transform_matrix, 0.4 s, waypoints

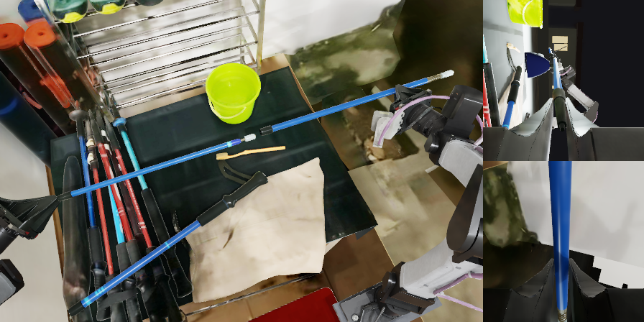R 413 -543 137, 92 13 -36, 37 -4 93, 14. L 454 285 153, 52 -85 5, 3 8 100, 12. Camera 68 17 886, 39 -16 -91, -39 -92 0
right matrix: -0.104 0.373 0.922 0.413 0.991 -0.042 0.129 -0.543 0.087 0.927 -0.365 0.137; gripper: 0.014
left matrix: 0.855 0.028 0.518 0.454 0.515 0.080 -0.853 0.285 -0.065 0.996 0.054 0.153; gripper: 0.012

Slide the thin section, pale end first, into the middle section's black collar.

right matrix: -0.106 0.363 0.926 0.411 0.991 -0.033 0.127 -0.539 0.077 0.931 -0.356 0.145; gripper: 0.000
left matrix: 0.848 0.035 0.529 0.454 0.525 0.081 -0.847 0.285 -0.073 0.996 0.050 0.152; gripper: 0.000
